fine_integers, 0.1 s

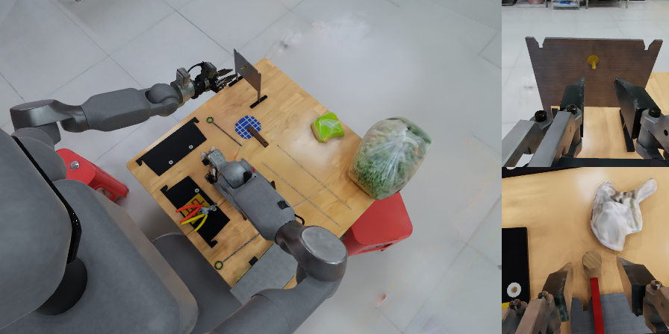R 353 232 35, 1 53 -85, 100 -3 0, 42. L 641 426 183, 95 -5 -30, -6 -100 0, 27. Camera 171 -177 1111, 26 28 -93, 73 -68 0
35311,23163,3464,-19359,-18828,-5525,4205,64120,42578,18284,25003,-649,18408,2746

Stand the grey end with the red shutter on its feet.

35057,23568,2673,-19346,-18796,-5454,4203,64132,42575,18297,24991,-676,18431,2856
